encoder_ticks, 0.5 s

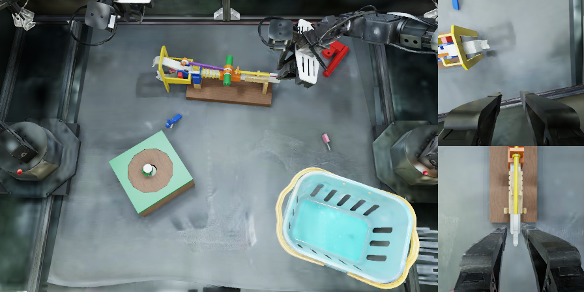R joints -40 -4 34 31 37 -58, 196 -131 113, 3 51 -86, 100 -5 0, 16. L joints 50 5 4 0 80 153, 300 219 175, 0 -1 -100, 24 97 -1, 24. Camera -248 -5 862, 32 2 -95, 2 -100 -2
1589,2003,2440,2398,2472,1391,16,2619,2109,2095,2047,2954,3793,24

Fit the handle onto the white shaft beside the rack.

1556,1952,2452,2263,2573,1649,16,2619,2109,2095,2047,2954,3793,22
